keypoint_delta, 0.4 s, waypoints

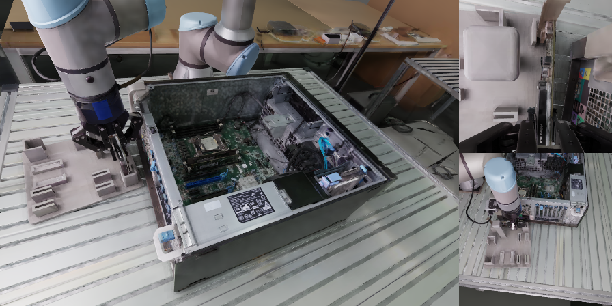R -175 420 359, 8 100 5, 84 -9 54, 20. Camera 491, 13 72 68, 98 -18 0

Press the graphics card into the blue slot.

R499491500517499510484502489
